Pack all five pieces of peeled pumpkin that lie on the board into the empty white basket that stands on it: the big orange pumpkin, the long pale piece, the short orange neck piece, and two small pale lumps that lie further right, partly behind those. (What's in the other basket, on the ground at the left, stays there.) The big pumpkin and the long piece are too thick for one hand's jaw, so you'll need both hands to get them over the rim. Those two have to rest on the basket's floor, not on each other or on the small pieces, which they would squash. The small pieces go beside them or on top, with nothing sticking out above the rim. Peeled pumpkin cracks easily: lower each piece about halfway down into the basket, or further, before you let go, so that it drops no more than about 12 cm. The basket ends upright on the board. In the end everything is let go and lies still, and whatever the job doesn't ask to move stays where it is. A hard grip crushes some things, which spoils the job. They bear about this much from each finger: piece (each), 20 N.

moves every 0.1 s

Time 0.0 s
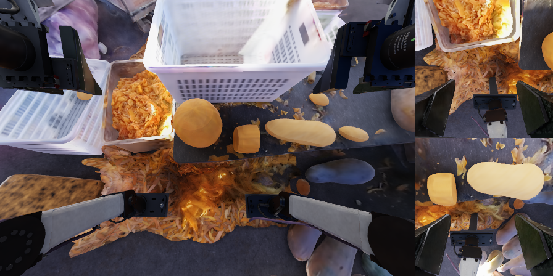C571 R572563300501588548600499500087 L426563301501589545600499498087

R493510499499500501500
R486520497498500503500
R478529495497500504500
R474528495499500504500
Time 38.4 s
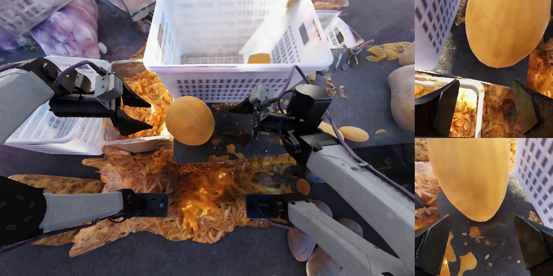C571 R516598296405518527527500596086 L455595303590540519522496402075

R497497498
R498499498
hold
hold
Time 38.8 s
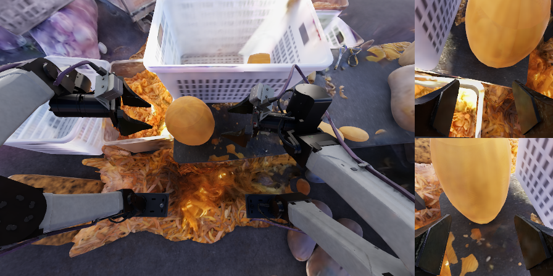C571 R515598295405517526526501596086 L455595303590540519522496402075

hold
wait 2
L510500496
L519499492
L528499488502499500500
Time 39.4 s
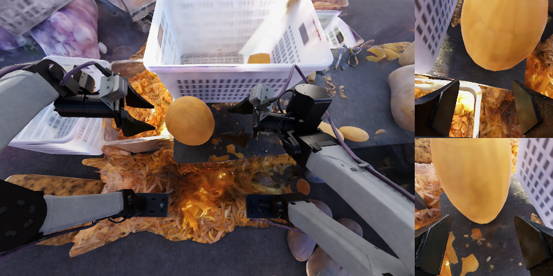C571 R515598295405517526526501596086 L458596301590540516520495402075

L531497486503497499500
L526496492504496499500
L521496498504496498500
L516497504503496498500
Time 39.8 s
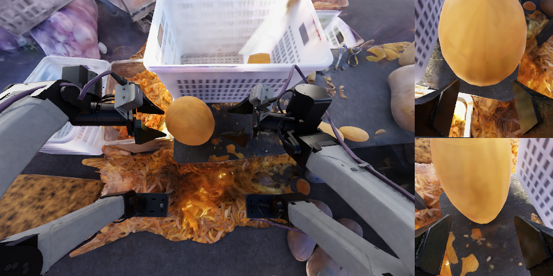C571 R515598295405517526526501596086 L467595296590540517520496402075

L514498505502497497500
L513493504503499495500
L512489502504501494500
L514487499504503493500
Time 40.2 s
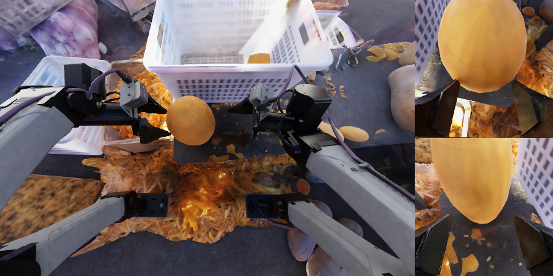C571 R515598295405517526526501596086 L470594296590539518522494403075

L515485497504504492500
L517484497505504494500
L518484497505504495500
L522482498506503497500
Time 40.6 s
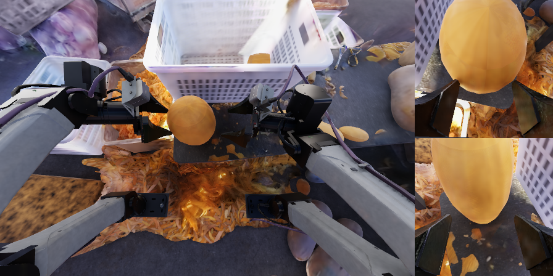C571 R515598295405517526526501596086 L471593297590540519523494403075

L526479498505504498500
L532477497505504499500
L534476498504504499500
R499500500 L537478500502502500500
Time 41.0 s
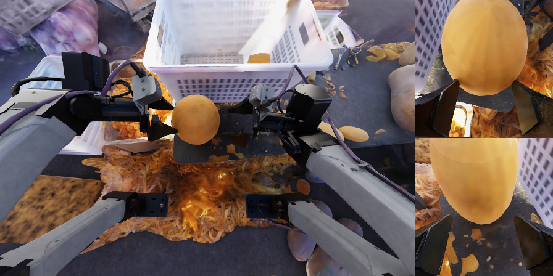C571 R515598295405517526526501596086 L477590297587545519523498403075

R499500499 L538480502500501501500
R507503500 L538484502499499502500
R517505501 L536488503498498503500
R524509499500502500500 L535493504497496503500
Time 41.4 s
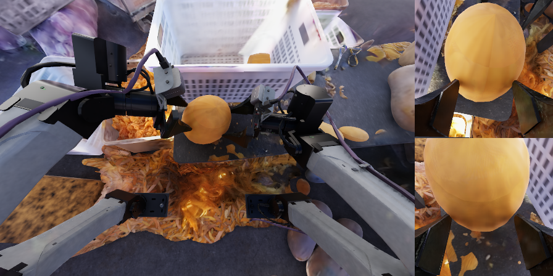C571 R517599295405517526526501596086 L488585297586548518520499402075

R527510497499503501500 L533497507497495505500
R524510496501504501500 L532500508497495504500
R519508495501503502500 L529502508498495504500
R512504496 L520504508498494503500
